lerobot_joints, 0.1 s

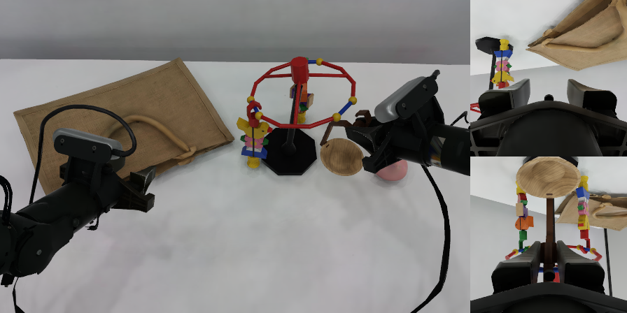R joints -8 98 -42 -78 -38 47, 383 -174 195, 60 60 -52, -70 72 2, 18. L joints -24 83 -20 -4 -25 4, 312 179 183, 77 -30 -56, 36 93 -1, 49. Camera 4 1 698, 54 4 -84, 3 -100 -2
{"right_j1.pos": -7.8, "right_j2.pos": 98.4, "right_j3.pos": -42.2, "right_j4.pos": -78.0, "right_j5.pos": -38.1, "right_j6.pos": 47.3, "right_grip.pos": 18, "left_j1.pos": -24.0, "left_j2.pos": 82.6, "left_j3.pos": -20.4, "left_j4.pos": -4.0, "left_j5.pos": -24.6, "left_j6.pos": 4.5, "left_grip.pos": 49}

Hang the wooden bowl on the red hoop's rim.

{"right_j1.pos": -7.8, "right_j2.pos": 98.5, "right_j3.pos": -42.2, "right_j4.pos": -78.0, "right_j5.pos": -38.1, "right_j6.pos": 47.2, "right_grip.pos": 0, "left_j1.pos": -24.0, "left_j2.pos": 82.6, "left_j3.pos": -20.4, "left_j4.pos": -4.0, "left_j5.pos": -24.6, "left_j6.pos": 4.5, "left_grip.pos": 51}
